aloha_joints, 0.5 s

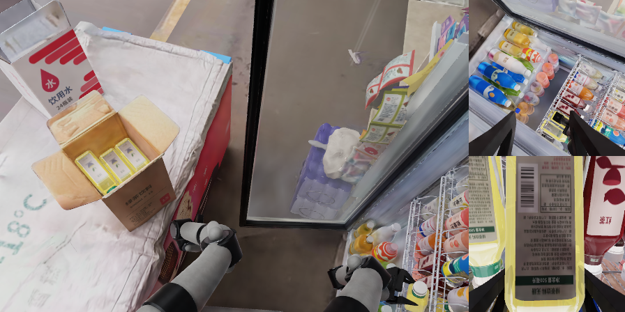R joints -50 25 -134 -53 21 83 -39, 212 -548 17, -29 -94 -15, 96 -29 -1, 58. L joints -50 -40 127 -71 -110 49 -92, 374 50 -40, 35 -82 -45, 46 -27 85, 49. Camera 32 31 1178, 48 2 -87, 6 -100 1
[-0.873, -0.699, 2.223, -1.233, -1.921, 0.854, -1.597, 0.54, -0.873, 0.439, -2.342, -0.930, 0.371, 1.442, -0.677, 0.64]

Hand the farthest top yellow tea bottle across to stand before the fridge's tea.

[-0.873, -0.699, 2.223, -1.233, -1.921, 0.854, -1.597, 0.53, -0.877, 0.633, -2.149, -1.038, 0.218, 1.338, -0.609, 0.20]
